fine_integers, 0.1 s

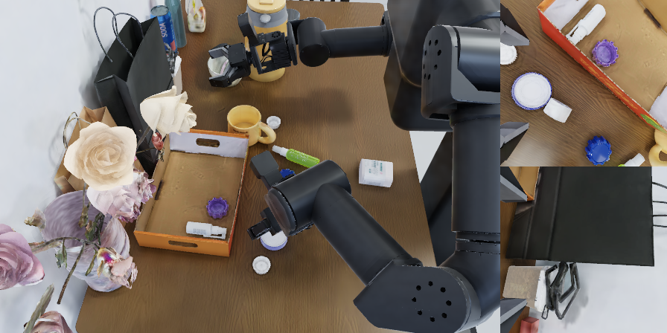R 471 -242 168, 96 12 -25, 13 -99 2, 107. L 270 190 83, 23 -29 -93, -81 -58 -2, 92. Camera 275 698 950, 5 -61 -79, -100 -7 -1
47139,-24210,16795,-24316,-1855,-18801,10660,27037,18950,8285,26121,-13495,5195,9184

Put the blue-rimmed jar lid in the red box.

47139,-24210,16795,-24316,-1855,-18801,10660,26430,19130,7596,25827,-14051,4946,9190
